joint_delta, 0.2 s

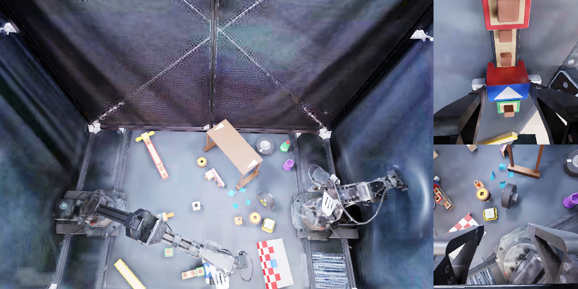R joints 22 -72 43 -17 92 49, 24 -365 254, 12 52 -85, 86 -48 -17, 61. L joints -20 53 -49 -9 98 -36, -222 -7 49, -6 25 -97, -97 -24 0, 50. Camera -228 6 1245, 42 -3 -91, 1 -100 3

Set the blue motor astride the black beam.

L500500500500500500487
